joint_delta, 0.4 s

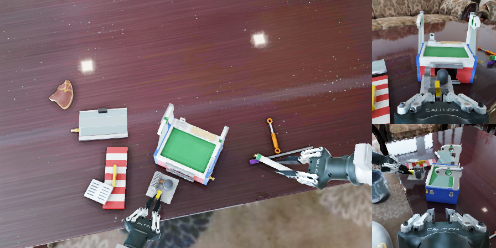R joints -52 5 -2 107 51 -6 -39, 401 -231 178, 33 69 -65, 90 -44 0, 23. L joints 75 -49 2 -113 -26 10 -9, 409 69 61, 77 -47 -43, -52 -85 0, 9. Camera 183 38 1148, 35 -7 -93, -19 -98 0

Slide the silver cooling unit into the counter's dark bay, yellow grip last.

R500500500500500500500501 L491494518531515478521491
